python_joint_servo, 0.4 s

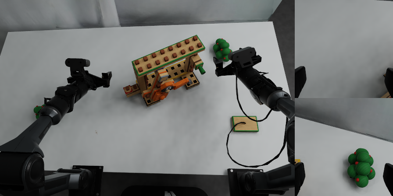R joints -1 98 -44 -34 -27 18, 450 -250 161, 86 26 -43, 32 -95 6, 99. L joints -1 85 -41 -72 9 72, 387 260 149, 72 -21 -66, -14 -98 15, 99. Camera -2 -2 869, 37 8 -93, 2 -100 -8
right.servo_j([-0.023, 1.716, -0.764, -0.598, -0.480, 0.310])
right.gripper.move(0.099)
left.servo_j([-0.022, 1.492, -0.716, -1.254, 0.164, 1.253])
left.gripper.move(0.099)

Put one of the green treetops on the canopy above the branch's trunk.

right.servo_j([-0.055, 1.897, -0.882, -0.528, -0.529, 0.281])
right.gripper.move(0.100)
left.servo_j([-0.009, 1.459, -0.659, -1.325, 0.051, 1.212])
